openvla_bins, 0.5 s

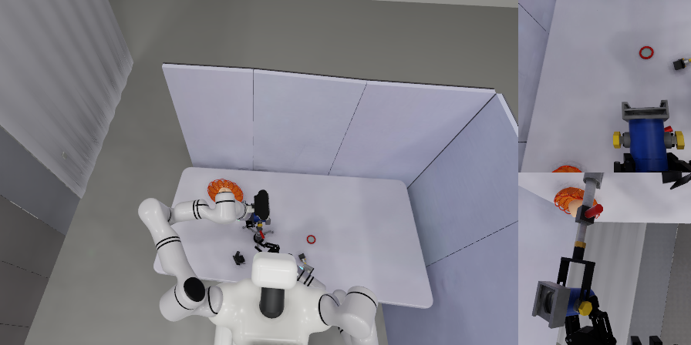R -1 271 1143, -80 -53 30, -60 77 -24, 14. L -22 174 1210, 23 24 94, 4 97 -26, 40. Camera 1399, 2 -50 -86

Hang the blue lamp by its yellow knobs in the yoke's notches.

128 128 128 128 128 128 56 128 131 134 128 128 128 107
